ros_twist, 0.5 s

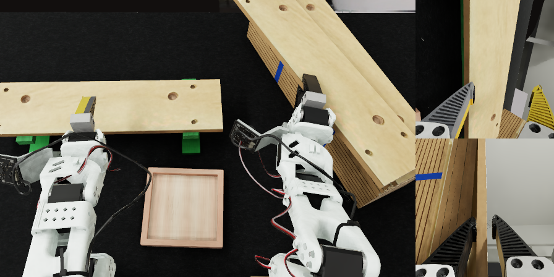R 275 -157 157, 99 -14 -9, 8 -9 99, 8. L 223 136 110, 78 7 -62, 62 5 78, 46. Camera -13 -6 573, 43 -3 -90, 0 -100 3

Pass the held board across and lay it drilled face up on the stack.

right_twist: {linear: {x: 0.005, y: -0.021, z: -0.005}, angular: {x: -0.02, y: -0.02, z: -0.10}}
right_gripper: {position: 0.000}
left_twist: {linear: {x: 0.000, y: 0.001, z: -0.001}, angular: {x: -0.01, y: 0.02, z: 0.01}}
left_gripper: {position: 0.047}
